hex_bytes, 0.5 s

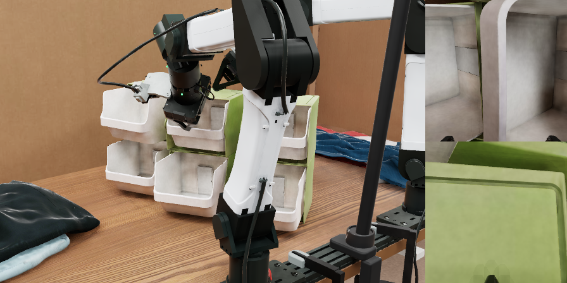R 14 222 1253, -69 68 24, 34 0 94, 0. L -44 265 1113, 4 71 70, 30 -68 67, 45. Camera 489, 0 27 96, 100 0 0

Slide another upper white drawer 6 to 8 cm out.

8028007FE800800800FFF7F27E29D38047E48018BC
